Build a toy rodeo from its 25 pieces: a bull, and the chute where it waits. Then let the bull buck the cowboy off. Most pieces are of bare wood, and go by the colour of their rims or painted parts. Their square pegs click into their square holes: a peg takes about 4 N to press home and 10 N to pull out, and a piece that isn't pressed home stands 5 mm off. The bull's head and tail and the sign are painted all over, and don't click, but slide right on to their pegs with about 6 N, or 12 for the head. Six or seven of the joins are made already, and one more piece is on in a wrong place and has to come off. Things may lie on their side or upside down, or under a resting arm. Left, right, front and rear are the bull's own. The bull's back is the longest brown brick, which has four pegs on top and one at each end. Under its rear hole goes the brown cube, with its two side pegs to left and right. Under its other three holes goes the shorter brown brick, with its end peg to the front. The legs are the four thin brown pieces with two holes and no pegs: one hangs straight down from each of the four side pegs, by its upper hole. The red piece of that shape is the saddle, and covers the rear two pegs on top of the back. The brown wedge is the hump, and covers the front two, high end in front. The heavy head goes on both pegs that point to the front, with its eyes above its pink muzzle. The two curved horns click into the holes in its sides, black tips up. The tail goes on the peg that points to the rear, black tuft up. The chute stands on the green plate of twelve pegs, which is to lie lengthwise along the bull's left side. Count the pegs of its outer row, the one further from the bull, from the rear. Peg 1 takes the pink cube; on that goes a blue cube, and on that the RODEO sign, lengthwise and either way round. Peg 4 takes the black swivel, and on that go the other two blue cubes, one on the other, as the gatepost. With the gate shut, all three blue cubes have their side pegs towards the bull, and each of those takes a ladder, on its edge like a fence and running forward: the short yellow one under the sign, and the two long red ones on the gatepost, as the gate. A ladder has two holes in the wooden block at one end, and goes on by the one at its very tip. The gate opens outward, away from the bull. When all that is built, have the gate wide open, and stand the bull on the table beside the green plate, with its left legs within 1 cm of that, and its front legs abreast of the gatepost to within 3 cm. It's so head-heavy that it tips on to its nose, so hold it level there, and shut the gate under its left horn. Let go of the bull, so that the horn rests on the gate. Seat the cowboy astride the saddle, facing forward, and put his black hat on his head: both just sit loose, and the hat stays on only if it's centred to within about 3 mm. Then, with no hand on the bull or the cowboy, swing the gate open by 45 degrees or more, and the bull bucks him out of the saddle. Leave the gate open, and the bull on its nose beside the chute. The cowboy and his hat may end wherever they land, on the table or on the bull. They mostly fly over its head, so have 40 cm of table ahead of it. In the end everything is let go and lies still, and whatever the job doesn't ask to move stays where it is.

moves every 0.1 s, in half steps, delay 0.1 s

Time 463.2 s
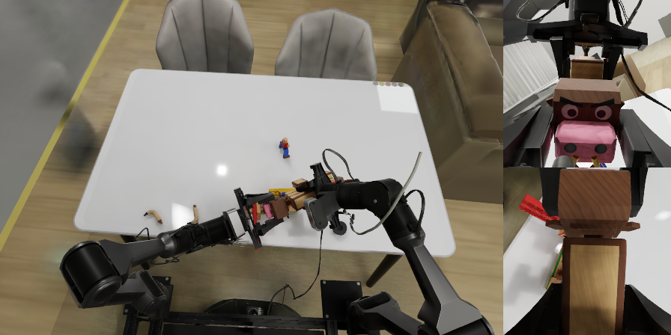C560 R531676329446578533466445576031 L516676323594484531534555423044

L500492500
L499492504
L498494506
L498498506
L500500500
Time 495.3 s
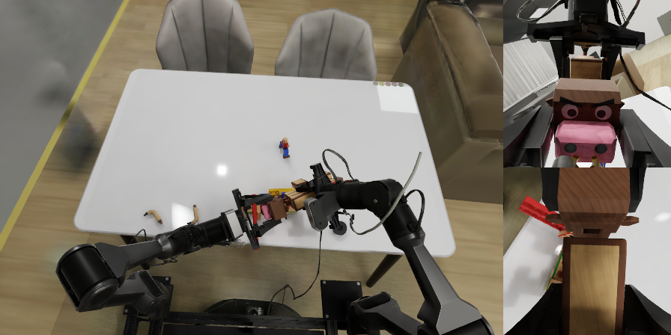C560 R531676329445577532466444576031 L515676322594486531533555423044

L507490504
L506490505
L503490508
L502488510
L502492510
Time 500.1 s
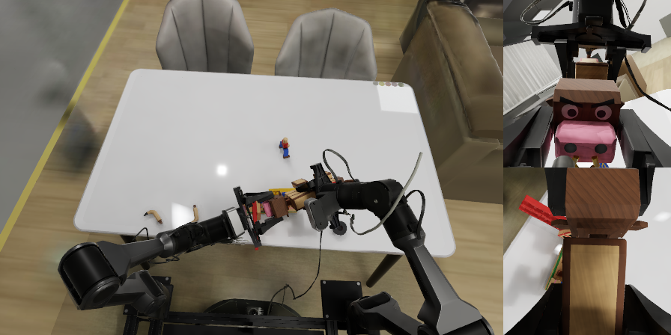C560 R531676329445577533466444576031 L516675323594484531535555424044

L503512497
L503510500
L503508500
L503508500
L500506503
L500506506
L502508507
L501512508
L502514504
L504516501
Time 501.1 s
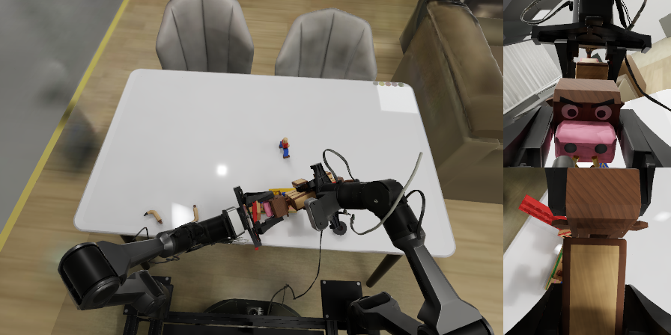C560 R531676329445577533466444576031 L516675323594484531534555424044

L504514498
L504512498
L504508498
L503506497
L502506501
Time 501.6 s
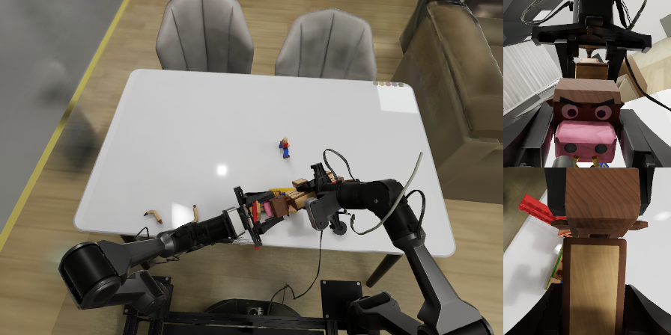C560 R531676329446577533467444576031 L516675323594484531535555424044

L502506504
L500508506
L500510506
L502512504
L503512503
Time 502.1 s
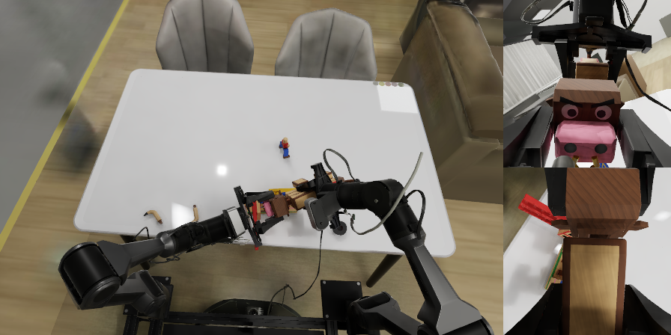C560 R531676329446577533467444576031 L516675323594484531535555424044

L504510501
L506510500
L504510501
L504510501
L504510501
L504510501
L504510501
L504510501
L504510501
L503508500
L502508501
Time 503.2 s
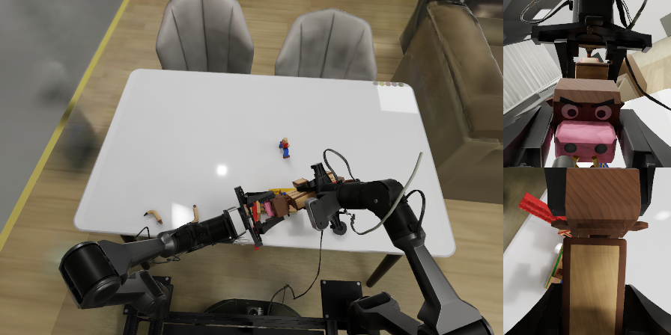C560 R532677329446578533466444576031 L517675323594485532535555424044

L500506500
L500506500
L500504500
L500504500
L500504500
L500504500
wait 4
L494500498
L488498495501500498490
L482496493
L478492492
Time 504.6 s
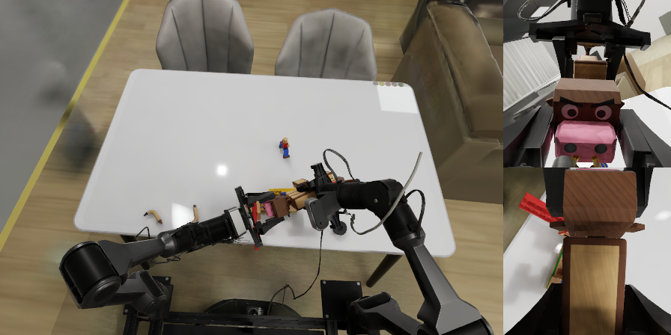C560 R532677329446577533466445576031 L517676323594486531534555423044

L481490492
R507502504 L481494494
R509502505 L483502496503502497490
R507502504 L484502497
R506502502 L488496495502502494490
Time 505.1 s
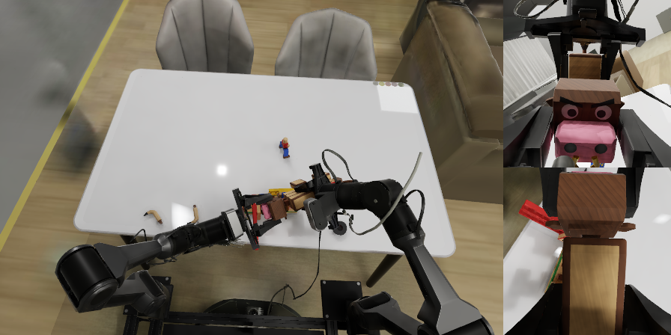C560 R530676328444577532467444576031 L515677322594487531532555423044

R505500504 L491494495501500493490
R503500503 L491494498
L490494499
L490494502
L493494502
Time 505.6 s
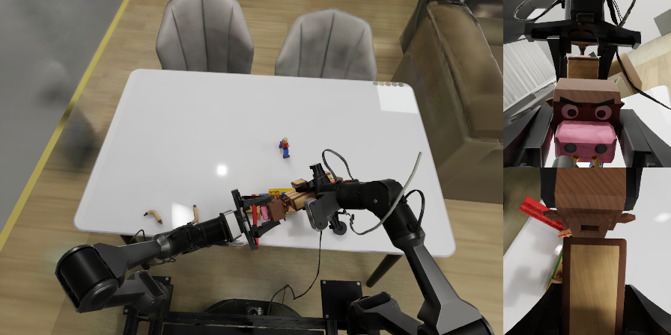C560 R531676329445577532466444576031 L514677321595486529532555423044

L495494503
L496496502
hold
hold
hold
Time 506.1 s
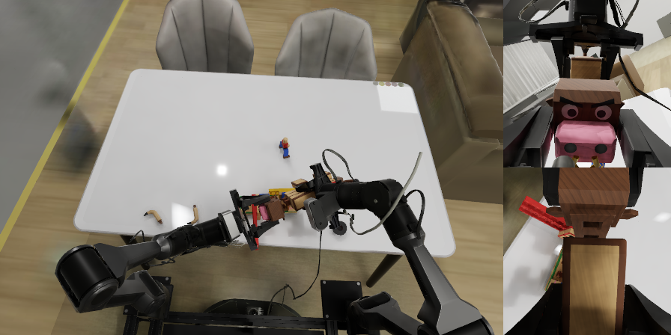C560 R531676329445577532466444576031 L514677322594485530533555423044

hold
L507498504
L515496507500500503490
L515496507
L516498509
L515504505
L513506503
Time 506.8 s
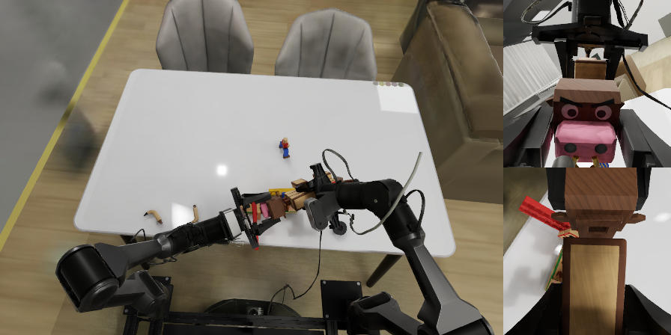C560 R531676329445577532466444576031 L514676323594484531534555424044

L513504500
L513500500
L511496502
L509496502
L507496504
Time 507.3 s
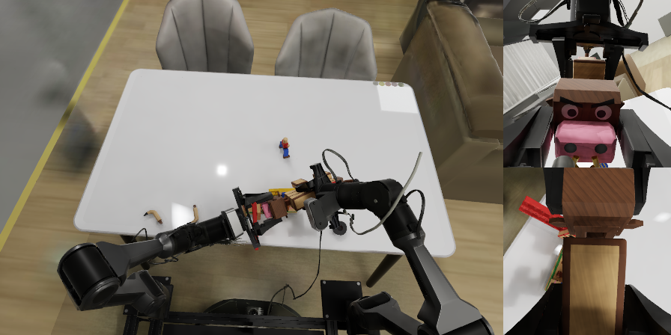C560 R531676329445577532466444576031 L515676323594485531534555424044

L506496505
L505500507
L506504505
L509506502
L510506498
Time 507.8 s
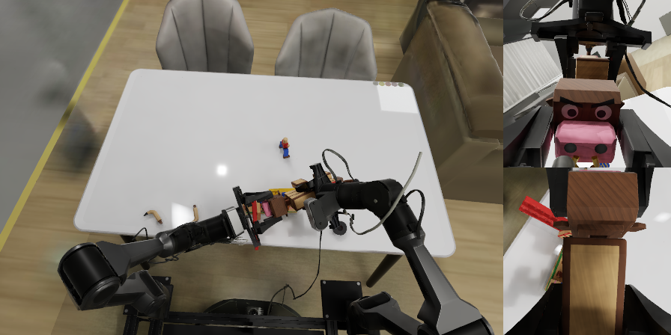C560 R531676329445577532466444576031 L516676324594486532534555424044

L509500492
L508496491
L507494492
L507490495
L504490498
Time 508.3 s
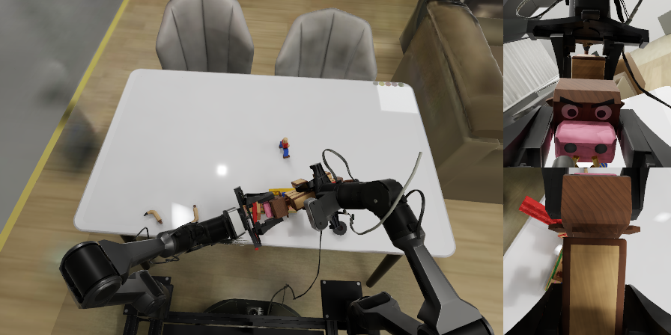C560 R531676329445577532466444576031 L516677323594486531534555423044

L503490503
L503492503
L503494503
L506496500
L507498498
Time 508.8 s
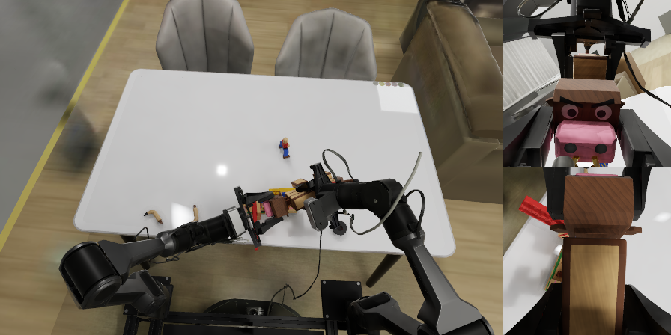C560 R531676329445577532466444576031 L516677324594486532534555423044

L508496497
L510494495
L508496497
L508496497
L507496498
L507496498
L507496498
L506496500
L504498501
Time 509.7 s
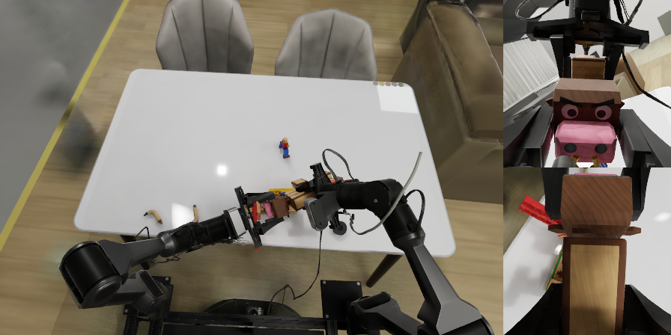C560 R531676329445577532466444576031 L517676323594486531533555423044

L503498500
hold
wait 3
R489500491497498503490 L507494501502498501490
R479498482493494508490 L513488503
R465496467488488514490 L517480502503498500490
